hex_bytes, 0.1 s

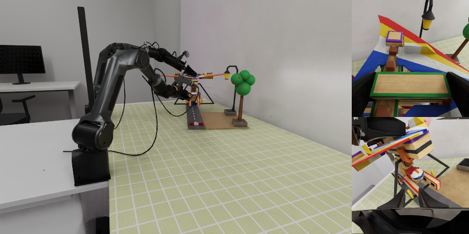R 50 178 1069, 47 18 86, 77 39 -50, 24. L 108 81 1175, 87 49 -6, -5 -4 -100, 99. Camera 319, 0 28 96, 100 -1 0

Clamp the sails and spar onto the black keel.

800800800800800800C2D800800800800800800002
